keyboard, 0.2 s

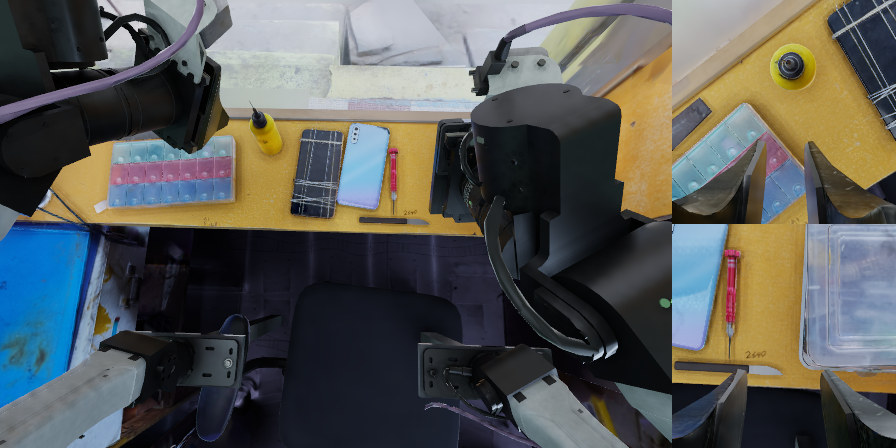R 140 386 144, 1 68 73, 100 -4 3, 41. L -165 378 228, 39 70 60, 78 9 -61, 21. Camera 570, -3 98 21, 100 3 0

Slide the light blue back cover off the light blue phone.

R> a13 f12 w3 i2 L> d15 f11 w5 i2 e4 x10
